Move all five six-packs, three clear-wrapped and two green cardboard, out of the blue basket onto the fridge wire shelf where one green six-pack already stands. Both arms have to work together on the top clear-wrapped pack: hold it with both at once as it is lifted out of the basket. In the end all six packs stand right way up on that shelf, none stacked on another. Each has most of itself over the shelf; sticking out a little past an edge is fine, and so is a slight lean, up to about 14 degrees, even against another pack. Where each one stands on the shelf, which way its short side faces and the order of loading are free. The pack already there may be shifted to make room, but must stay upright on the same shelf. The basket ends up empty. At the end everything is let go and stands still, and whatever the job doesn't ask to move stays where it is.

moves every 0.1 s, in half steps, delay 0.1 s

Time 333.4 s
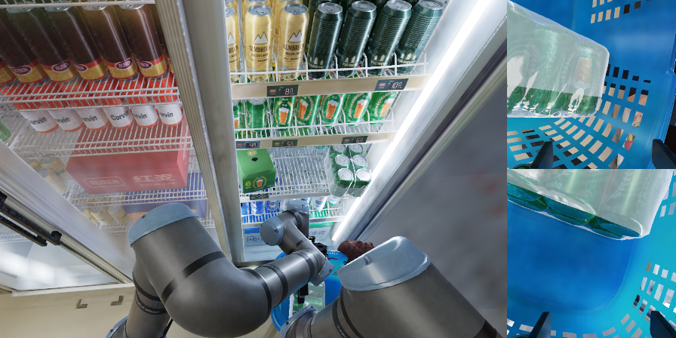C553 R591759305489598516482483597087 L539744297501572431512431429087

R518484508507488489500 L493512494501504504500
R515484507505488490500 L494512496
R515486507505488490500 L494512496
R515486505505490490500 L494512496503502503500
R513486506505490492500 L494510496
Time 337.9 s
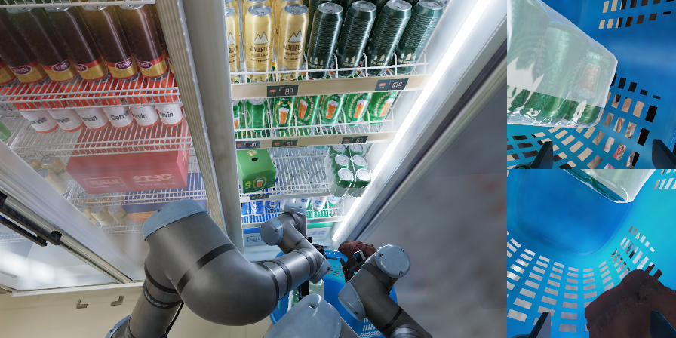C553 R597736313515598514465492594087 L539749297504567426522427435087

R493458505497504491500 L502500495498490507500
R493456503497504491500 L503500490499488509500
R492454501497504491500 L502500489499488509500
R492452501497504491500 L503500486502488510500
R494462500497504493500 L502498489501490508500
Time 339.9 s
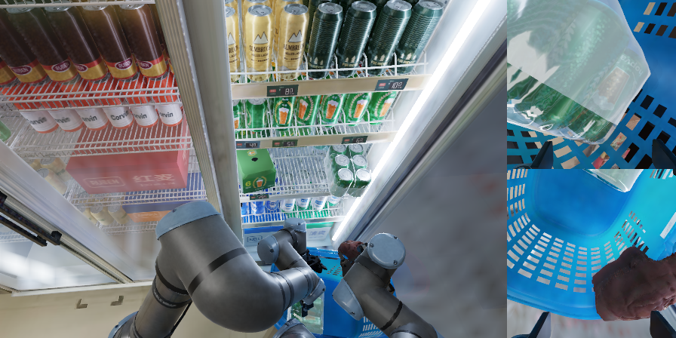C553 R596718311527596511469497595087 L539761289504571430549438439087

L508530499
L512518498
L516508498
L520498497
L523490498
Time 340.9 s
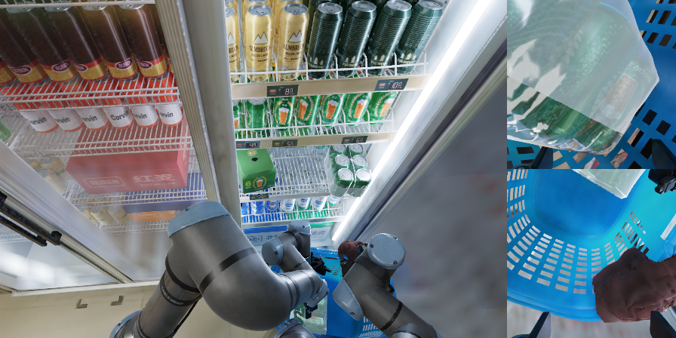C553 R596718310526596511469497595087 L543763288503571430549438439087

L531474497500500494500
L535472496499498492500
L537470495500498487500
L541470495499498485500
L543470495498498484500
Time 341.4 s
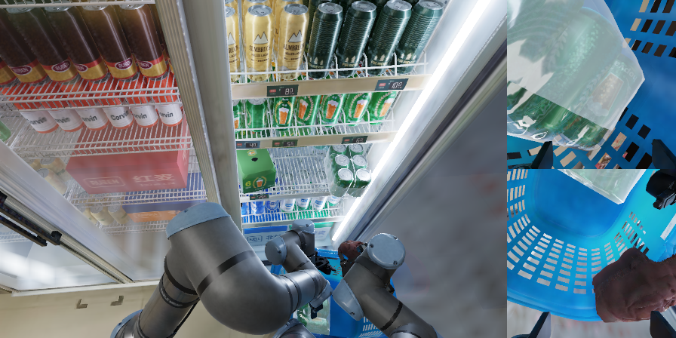C553 R596718310526596511469497595087 L547759288506571430548436440087

L533478496500498487500
L535478496500498487500
L537478495499498485500
L540478494501496485500
L545478494500496483500
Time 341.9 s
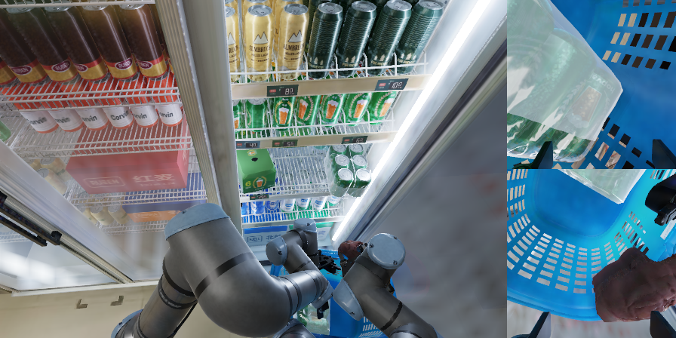C553 R596718310526596511469497595087 L553756287511570429544433440087

L545480494500496483500
L544482492500498483500
L537484495500498487500
L534488494500498487500
L532490494500498489500
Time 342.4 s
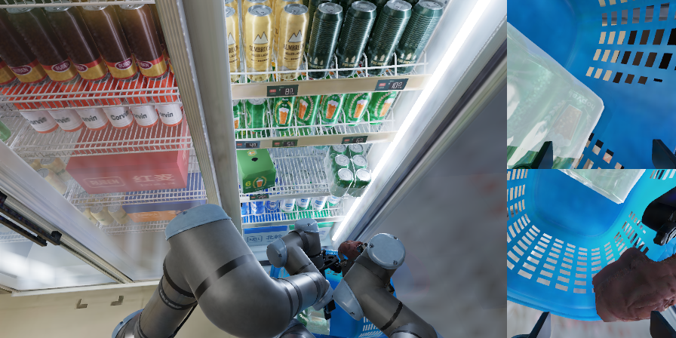C553 R596718311526596511469497595087 L559753286518569430539429441087

L532492494500498489500
L526494495499498492500
L524496495499498492500
L522496496500498494500
L522498496500498494500
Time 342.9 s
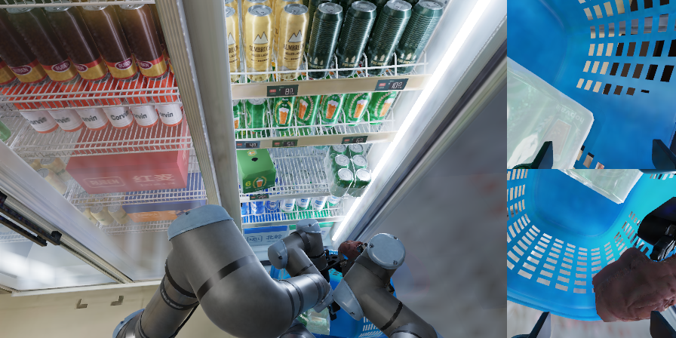C553 R596718311526596511469497595087 L563752286522568430536428441087

L519498495500498494500
L518498496500500494500
L518500496
L516500496500500496500
L516500496
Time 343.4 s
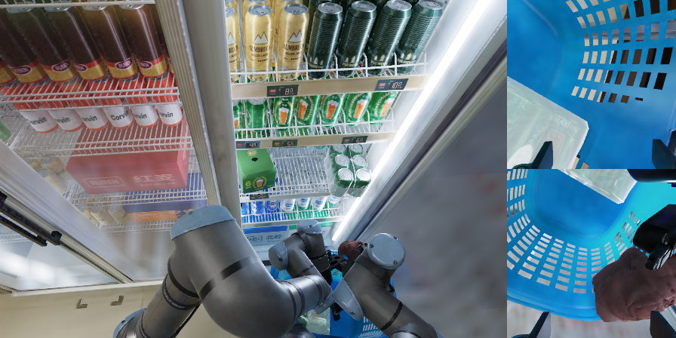C553 R596718311526596511469497595087 L566752285525567430534427441087

L515500499500498496500
L515500499
L512500498
L512500498
L509500497499500496500
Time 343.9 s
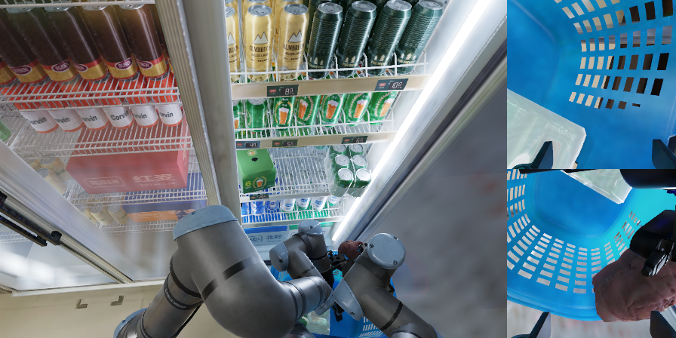C553 R596718311526596511469497595087 L568752285526567430533426441087

L510500498
L510500498
L510500498
L510500498
L510500498501500497500
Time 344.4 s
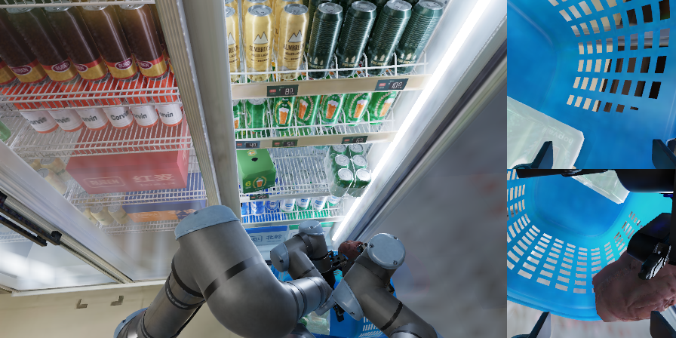C553 R596718311526596511469497595087 L569752284527566430532425442087

L510500498
L510500498
L508500499499498498500
L506500500
L506500500
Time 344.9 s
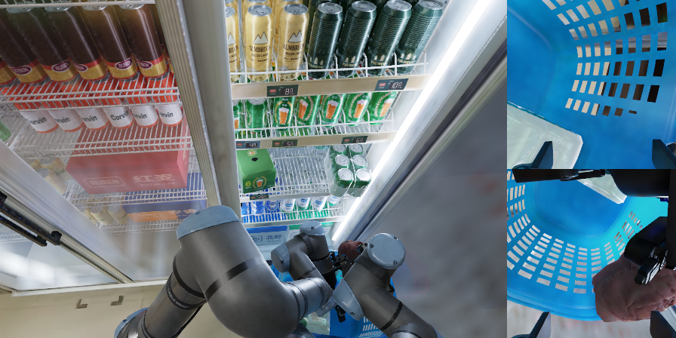C553 R596718311526596511469497595087 L570752284528566431532425441087

hold
hold
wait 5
R495502498498500501500 L489496506501500497500
R491506493496502501500 L479490512503498497500
R488506492 L477490513
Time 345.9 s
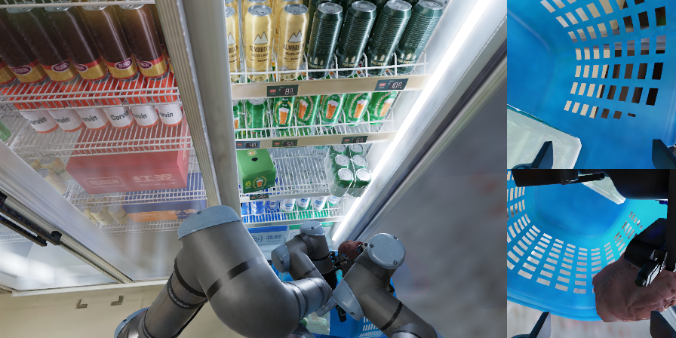C553 R596718310526596511469497595087 L571752284529566430532425442087

R485508488494502502460 L470484517503496497500
R484510487493502505460 L466484519504494499500
R481512484493502505460 L463482522504494499500
R479514484491502505490 L462480523504492499500
R479514482491504505460 L460480525504492499500
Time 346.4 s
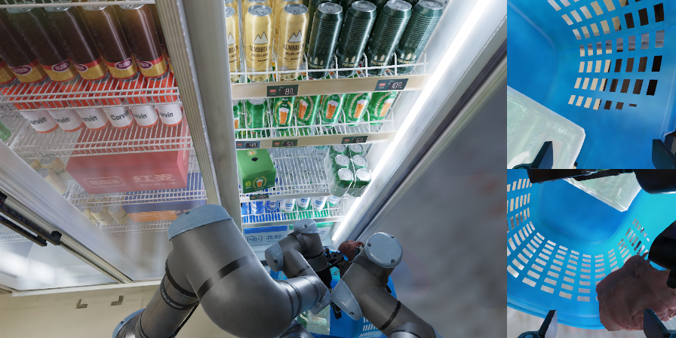C553 R593720309525597508470500595071 L567750287531566432532425442087

R482512485493502505460 L465482521503494497500
R479514484493502505460 L465480521503494497500
R479516482493502505460 L465480521506494498500
R475520479491502505460 L463478522506492498500
R473520478491502505470 L462476523506492498500
